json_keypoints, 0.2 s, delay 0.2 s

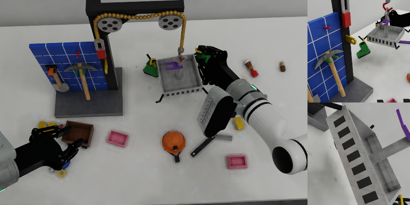R 518 -84 94, 86 36 -36, 48 -32 82, 22. L 316 204 142, 53 -61 -59, -76 -65 0, 30. Camera 102 53 794, 39 -2 -92, -6 -100 0
{"right": {"points": [414.8, -127.4, 137.4, 508.0, -77.5, 77.0, 527.9, -90.7, 111.2]}, "left": {"points": [252.5, 277.6, 213.5, 297.0, 188.3, 142.4, 334.6, 220.6, 142.6]}}

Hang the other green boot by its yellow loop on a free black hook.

{"right": {"points": [414.6, -126.3, 137.7, 510.2, -77.6, 81.5, 525.4, -87.7, 107.9]}, "left": {"points": [252.8, 277.9, 213.3, 297.3, 188.5, 142.3, 334.7, 220.7, 142.4]}}
